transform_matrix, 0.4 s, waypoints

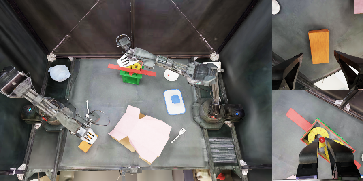R 261 31 197, 42 21 -88, 49 -87 2, 11. L -142 259 73, 1 1 -100, -58 -81 -1, 69. Camera -308 4 1033, 42 -2 -91, -2 -100 1
right matrix: 0.766 0.488 0.418 0.261 0.440 -0.872 0.212 0.031 0.468 0.021 -0.883 0.197; gripper: 0.011
left matrix: 0.813 -0.582 0.010 -0.142 -0.582 -0.813 0.011 0.259 0.002 -0.015 -1.000 0.073; gripper: 0.069

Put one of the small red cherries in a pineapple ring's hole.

right matrix: 0.756 0.497 0.427 0.263 0.430 -0.868 0.248 0.039 0.494 -0.004 -0.870 0.202; gripper: 0.000
left matrix: 0.813 -0.582 0.009 -0.142 -0.582 -0.813 0.011 0.259 0.001 -0.014 -1.000 0.074; gripper: 0.070
